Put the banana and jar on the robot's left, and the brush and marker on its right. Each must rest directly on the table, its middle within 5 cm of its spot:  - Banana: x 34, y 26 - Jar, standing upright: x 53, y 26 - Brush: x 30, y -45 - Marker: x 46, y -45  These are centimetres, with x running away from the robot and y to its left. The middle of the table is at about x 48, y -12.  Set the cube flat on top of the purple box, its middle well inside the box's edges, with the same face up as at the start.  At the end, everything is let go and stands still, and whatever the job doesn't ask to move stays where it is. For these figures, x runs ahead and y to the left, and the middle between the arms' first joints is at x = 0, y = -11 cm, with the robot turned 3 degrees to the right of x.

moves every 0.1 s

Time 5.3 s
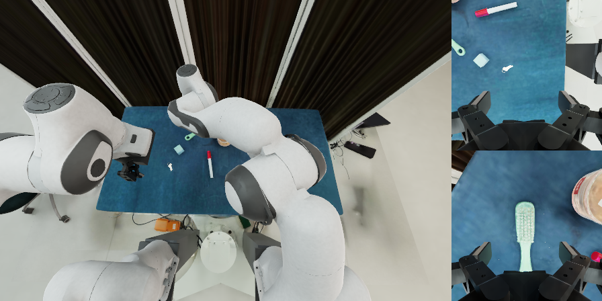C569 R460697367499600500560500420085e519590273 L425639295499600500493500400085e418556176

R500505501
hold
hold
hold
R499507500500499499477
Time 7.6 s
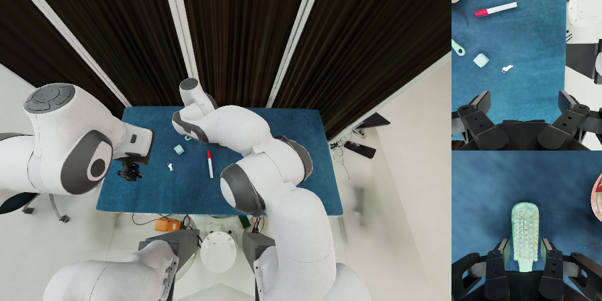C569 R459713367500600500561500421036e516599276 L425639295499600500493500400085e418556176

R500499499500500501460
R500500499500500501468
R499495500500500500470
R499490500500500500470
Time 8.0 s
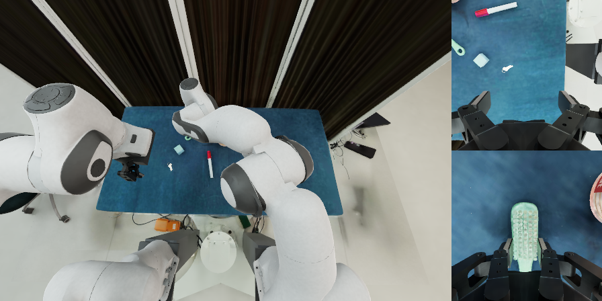C569 R459712367500600500561500421030e517598275 L425639295499600500493500400085e418556176

R499480499500500500470
R500474499
R500479498
R500487498
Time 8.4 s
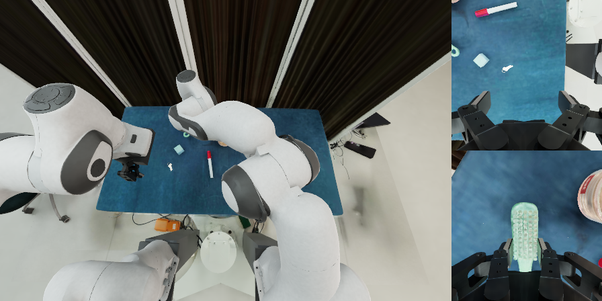C569 R459703367501600501561500420030e517593274 L425639295499600500493500400085e418556176

R499498499
hold
hold
hold
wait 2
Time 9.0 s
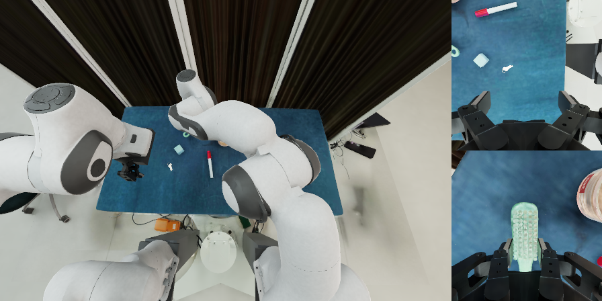C569 R459702367500600500561500420030e517593273 L425639295499600500493500400085e418556176

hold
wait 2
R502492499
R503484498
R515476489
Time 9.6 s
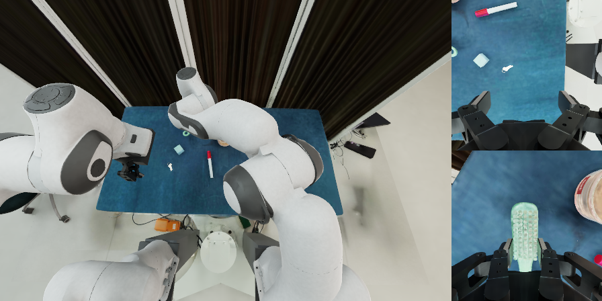C569 R460698367500600500561500420030e519589272 L425639295499600500493500400085e418556176

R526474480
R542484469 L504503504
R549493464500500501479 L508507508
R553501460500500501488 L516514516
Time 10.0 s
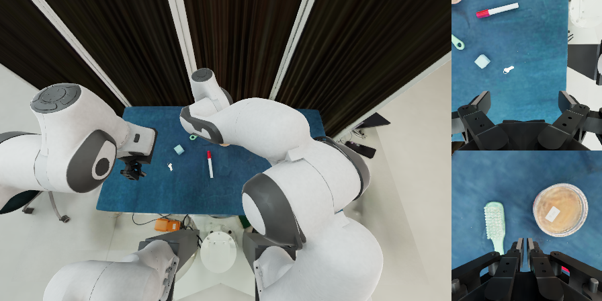C569 R477692355500600499561500420004e527575264 L427641296499600501493501400085e419555178

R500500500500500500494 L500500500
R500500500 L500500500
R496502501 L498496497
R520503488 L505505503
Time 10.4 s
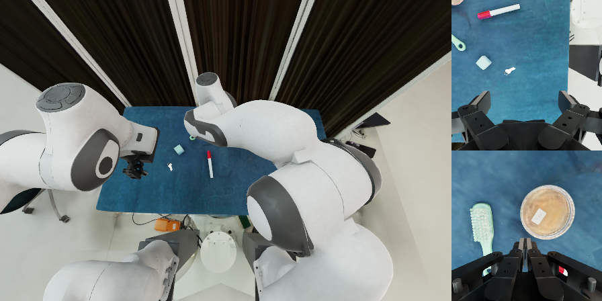C569 R480693353500600499561499420002e528573262 L428641297499600500493500400085e419555179

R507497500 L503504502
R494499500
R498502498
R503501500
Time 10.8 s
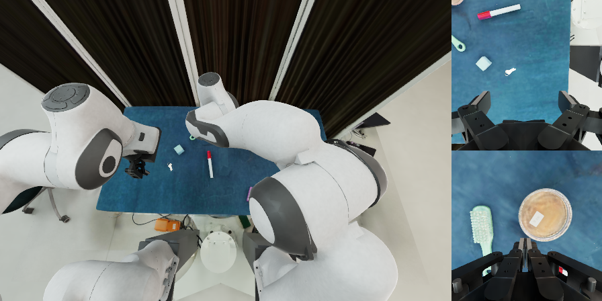C569 R480692353500600499561500420002e529572262 L428642297499600500493500400085e419554180

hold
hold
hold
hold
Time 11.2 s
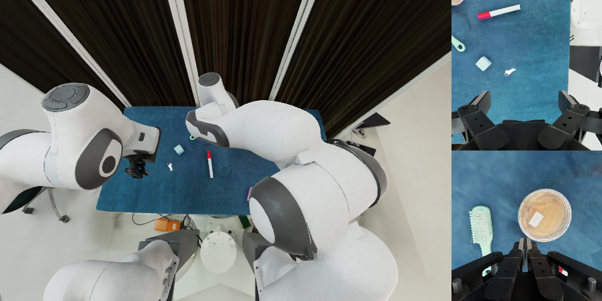C569 R480693353500600499561499421002e529572262 L428642297499600500493500400085e419554180

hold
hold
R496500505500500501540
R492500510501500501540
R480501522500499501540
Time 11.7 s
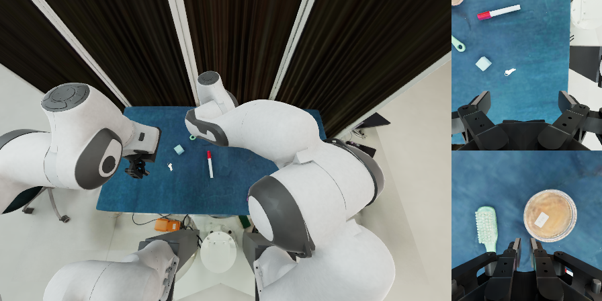C569 R479692355499600500561501420013e529573262 L428642297499600500493500400085e419554180

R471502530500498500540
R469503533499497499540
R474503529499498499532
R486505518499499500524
